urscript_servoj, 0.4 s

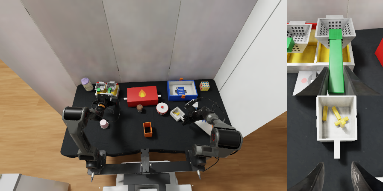R joints -9 77 -26 30 30 -69, 236 -286 86, 31 22 -93, 58 -82 0, 32. L joints -5 105 -30 3 -44 -2, 411 264 115, 88 -11 -46, -12 -99 1, 18. Camera -199 -4 1042, 55 1 -83, -3 -100 -3
servoj([-0.1591, 1.3386, -0.4623, 0.5264, 0.5244, -1.1999]) # right
rq_move(174) # right
servoj([-0.0897, 1.8300, -0.5156, 0.0580, -0.7710, -0.0269]) # left
rq_move(209) # left

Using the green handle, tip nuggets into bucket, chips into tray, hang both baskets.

rq_move(175) # right
servoj([-0.0691, 1.8636, -0.5330, 0.0995, -0.7954, -0.0414]) # left
rq_move(255) # left
